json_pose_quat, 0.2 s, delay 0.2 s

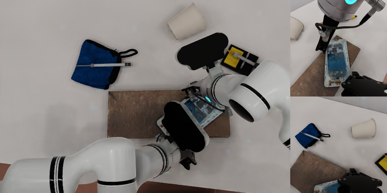R 376 -46 31, 30 23 -92, 41 -91 -9, 0. L 230 -30 30, 23 -33 -92, -82 -58 1, 0. Camera 151 -18 841, 24 11 -97, 2 -99 -11
{"right": {"position": [0.376, -0.046, 0.031], "rotation": [0.084, -0.961, -0.199, -0.175], "gripper": 0.000}, "left": {"position": [0.230, -0.030, 0.030], "rotation": [0.097, 0.870, -0.448, 0.181], "gripper": 0.000}}

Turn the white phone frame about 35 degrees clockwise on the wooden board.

{"right": {"position": [0.373, -0.061, 0.032], "rotation": [0.077, -0.965, -0.175, -0.178]}, "left": {"position": [0.238, -0.017, 0.031], "rotation": [0.113, 0.827, -0.522, 0.175]}}
